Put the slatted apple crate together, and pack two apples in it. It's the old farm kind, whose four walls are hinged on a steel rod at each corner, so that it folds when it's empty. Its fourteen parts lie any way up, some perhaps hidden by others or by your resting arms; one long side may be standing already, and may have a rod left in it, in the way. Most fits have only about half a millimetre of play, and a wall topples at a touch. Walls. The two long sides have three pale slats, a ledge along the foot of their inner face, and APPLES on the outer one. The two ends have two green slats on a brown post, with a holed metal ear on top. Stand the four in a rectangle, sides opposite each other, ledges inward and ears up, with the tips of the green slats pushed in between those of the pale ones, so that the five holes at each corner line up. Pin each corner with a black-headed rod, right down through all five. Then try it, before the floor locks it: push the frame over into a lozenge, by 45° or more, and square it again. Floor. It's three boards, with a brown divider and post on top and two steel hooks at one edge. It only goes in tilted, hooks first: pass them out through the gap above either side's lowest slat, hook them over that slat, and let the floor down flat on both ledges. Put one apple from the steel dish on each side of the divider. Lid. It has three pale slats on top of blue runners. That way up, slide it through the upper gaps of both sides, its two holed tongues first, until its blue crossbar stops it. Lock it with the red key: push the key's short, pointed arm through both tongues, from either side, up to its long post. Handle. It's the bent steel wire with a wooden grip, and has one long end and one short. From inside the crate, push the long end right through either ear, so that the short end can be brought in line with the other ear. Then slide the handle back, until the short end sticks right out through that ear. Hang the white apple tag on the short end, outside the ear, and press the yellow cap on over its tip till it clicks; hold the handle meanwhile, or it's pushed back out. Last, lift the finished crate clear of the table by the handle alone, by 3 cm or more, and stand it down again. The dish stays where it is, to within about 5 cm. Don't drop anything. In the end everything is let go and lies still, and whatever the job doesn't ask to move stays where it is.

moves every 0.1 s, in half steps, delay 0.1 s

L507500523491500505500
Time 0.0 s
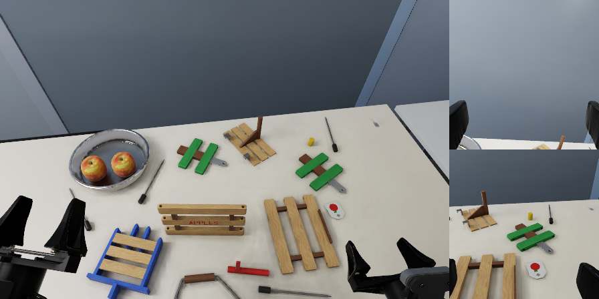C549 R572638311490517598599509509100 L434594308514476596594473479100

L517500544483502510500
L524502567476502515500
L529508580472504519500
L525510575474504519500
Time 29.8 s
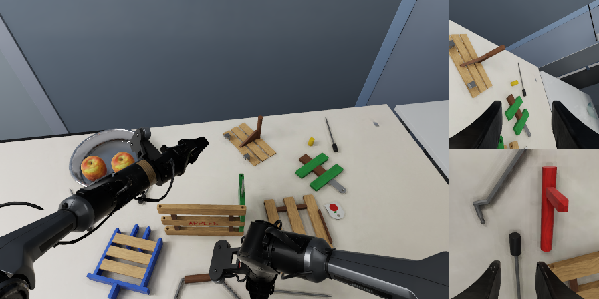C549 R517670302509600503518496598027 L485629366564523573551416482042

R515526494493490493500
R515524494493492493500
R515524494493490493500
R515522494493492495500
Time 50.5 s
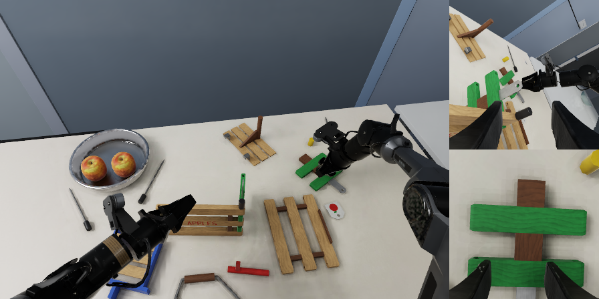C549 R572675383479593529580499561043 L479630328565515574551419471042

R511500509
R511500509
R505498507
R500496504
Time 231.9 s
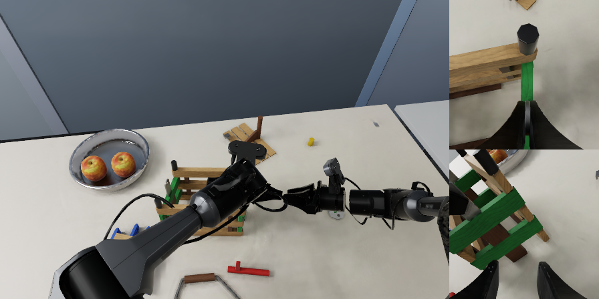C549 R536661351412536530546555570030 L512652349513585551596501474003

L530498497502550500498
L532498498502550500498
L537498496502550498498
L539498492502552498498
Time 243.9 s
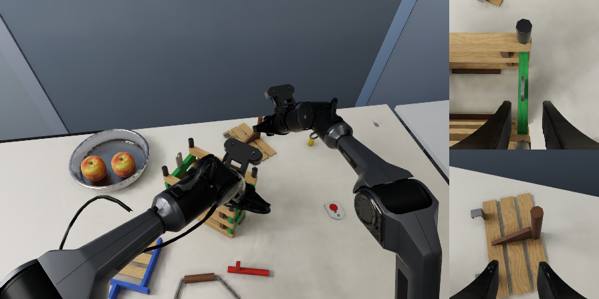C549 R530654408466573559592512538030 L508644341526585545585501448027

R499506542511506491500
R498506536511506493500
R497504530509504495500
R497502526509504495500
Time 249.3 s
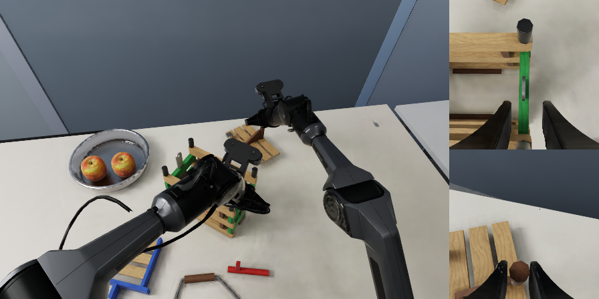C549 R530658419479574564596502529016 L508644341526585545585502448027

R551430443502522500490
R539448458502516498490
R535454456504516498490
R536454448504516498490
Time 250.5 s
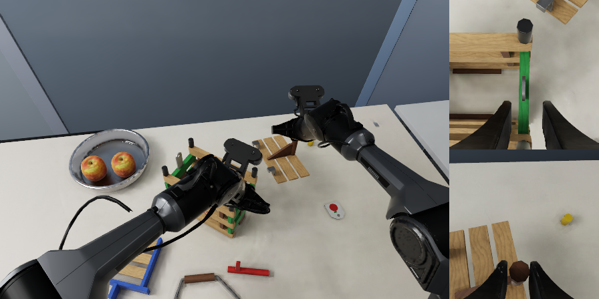C549 R548642388497578562600501503016 L508644341526585545585502448027

R522480428504510498490
R516480448506508499490
R516482446506508499490
R519488438506508499490
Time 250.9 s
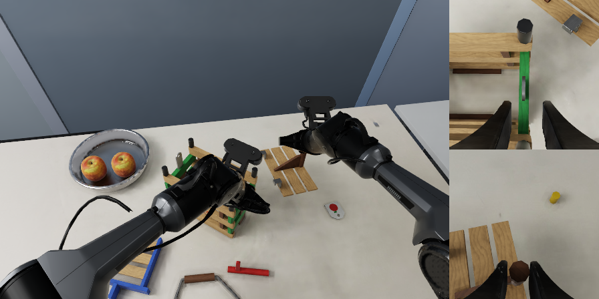C549 R552640377501578562600500498016 L508644341526585545585502448027

R521492426506508499490
R514490447506506499490
R514494447506504499490
R515498439506504499490
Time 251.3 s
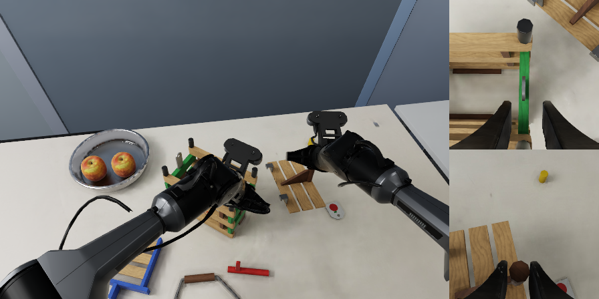C549 R555641365505579562600499494016 L508644341526585545585502448027

R518504428506506497490
R512500447506504497490
R512504447508502499490
R513508439508502499490
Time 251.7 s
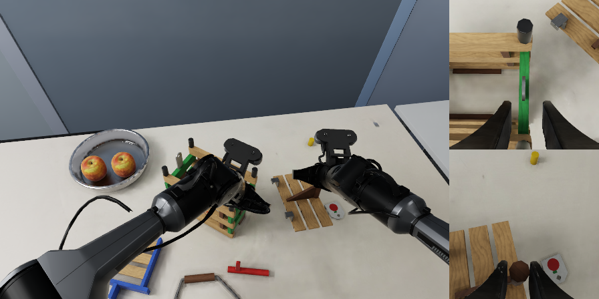C549 R557643353507578562600498491016 L508644341526585545585502448027

R514514429506502499490
R510510449506502499490
R510514451508500499490
R511520443508498497490
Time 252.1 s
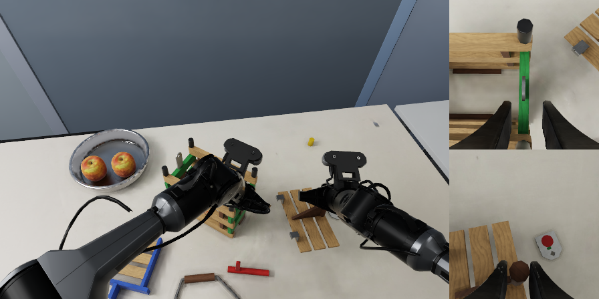C549 R560646342508577563599498490016 L508644341526585545585502448027

R510526433508496497490
R506518452508496499490
R497520453510492499490
R491524453510488501490
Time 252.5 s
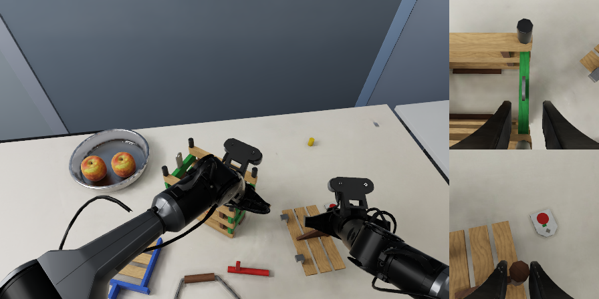C549 R561651331508576564600497491016 L508644341526585546585502448027

R488528450510486501490
R489524458510488501490
R481514472510488501490
R476508481510486503490
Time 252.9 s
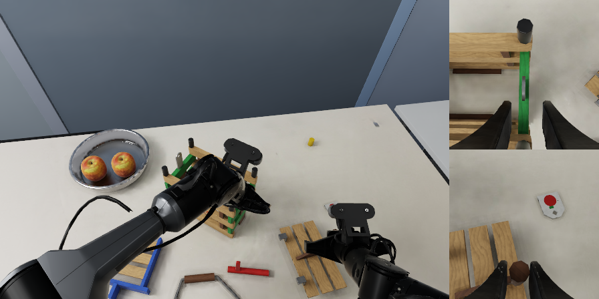C549 R560657322503574567600498498016 L508644341526585546585502448027

R475504487508486503490
R477502491506488501490
R479500493506490501490
R482500496506492501490
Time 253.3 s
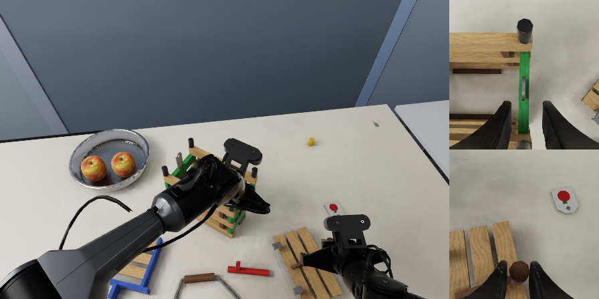C549 R556658319497573568600499505016 L508644341526585546585502448027

R486500496506492501490
R486500496506492501490
R484500496506492501490
R488496499506494501490
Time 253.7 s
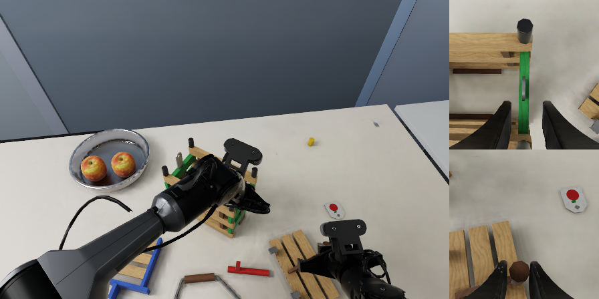C549 R554660317494572569600500509016 L508644341526585546585502448027

R492494501506496501490
R496494504
R497494506
R497494506
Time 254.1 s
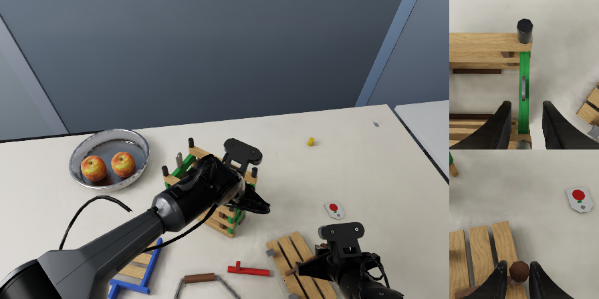C549 R553660316492572569599501510016 L508644341526585546585502448027

R497494506
R500494504
R500496502
hold
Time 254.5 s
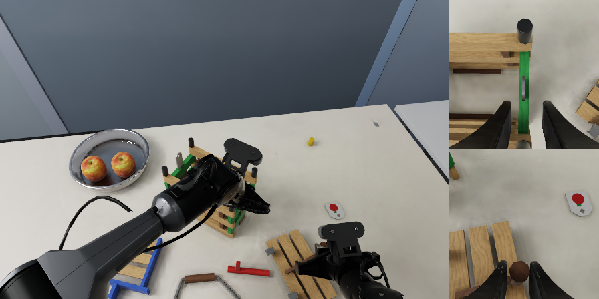C549 R552659317492571570599500511016 L508644341526585546585502448027

hold
hold
R500510500
R498518502
R498522502
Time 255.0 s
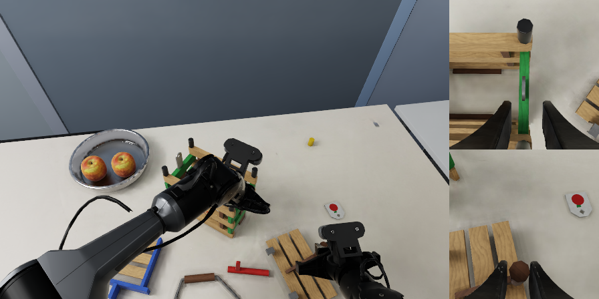C549 R553659317492570571599500511016 L508644341526585546585502448027

R496520502
R498518500
R500520500
R500520500
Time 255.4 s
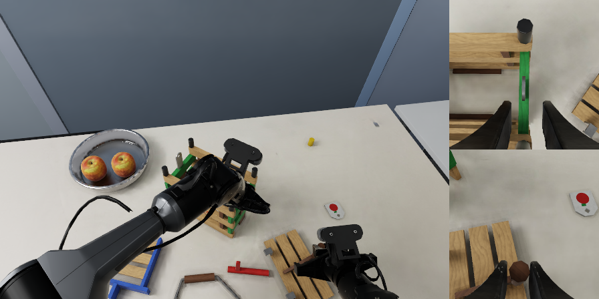C549 R552662317491569571599502511016 L508644341526585546585502448027

R500520500
R500514500
R500508500
R502506500
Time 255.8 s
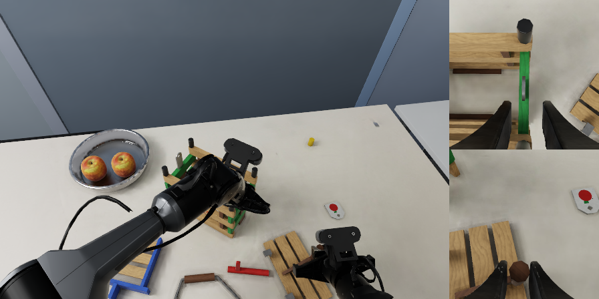C549 R552664317490569571599502511016 L508644341526585546585502448027

R502506500
R502506500
R504506498
R504504498
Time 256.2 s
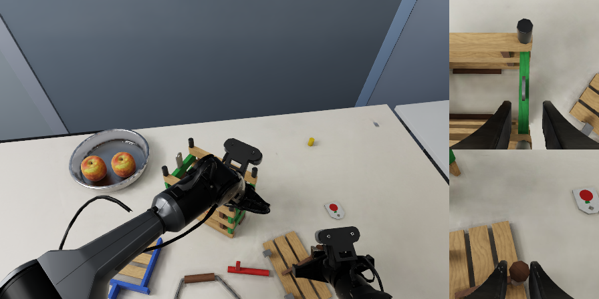C549 R551664317490569571599502512016 L508644341526585546585502448027

hold
hold
hold
hold
R500500500500500498514
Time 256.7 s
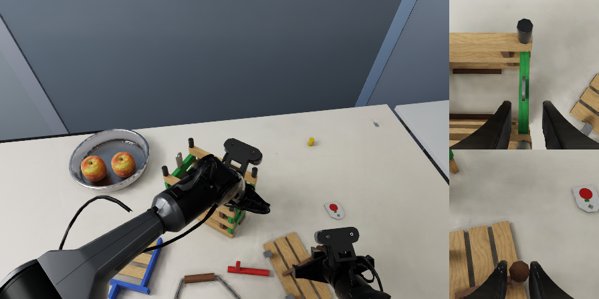C549 R552665317491570571599501512016 L508644341526585546585502448027

R502500500498500498513
R502500500500502498510
hold
hold
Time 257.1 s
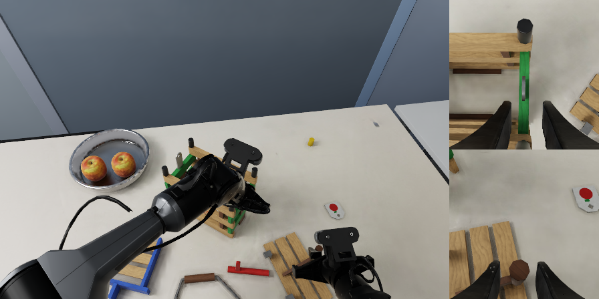C549 R552665317491570571599501512028 L508644341526585546585502448027

hold
hold
hold
hold
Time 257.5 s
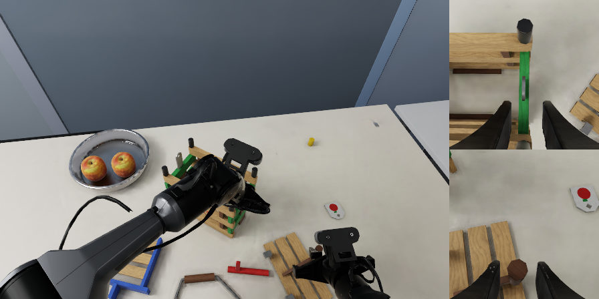C549 R552665317492570571599500511028 L508644341526585546585502448027

hold
R500482486500498502500
R501468470
R509460461 L517484492498504496500
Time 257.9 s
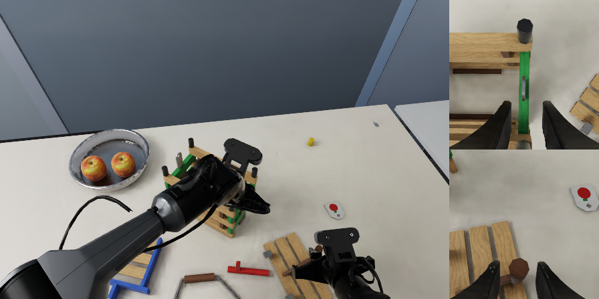C549 R552664316492570571599501511028 L508644341526585546585502448027

R515456459 L534470484499508492500
R541462475498506496500 L556464472499516492500
R566466489497510492500 L569464460497522492500
R564476499497510490500 L561474461495520495500
